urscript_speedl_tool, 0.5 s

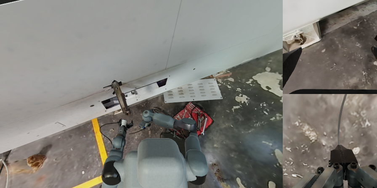R 29 1487 374, -3 100 -4, -74 0 67, 1. L -155 1337 402, 11 59 80, 99 -1 -13, 101. Camera 1563, -1 89 45, 100 1 0

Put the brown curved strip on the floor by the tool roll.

speedl(in_tool([0.074, -0.043, 0.043, 0.00, 0.00, -0.15]), a=5) # right
rq_move(255) # right
speedl(in_tool([0.000, 0.000, 0.000, 0.00, 0.00, 0.00]), a=5) # left
rq_move(0) # left
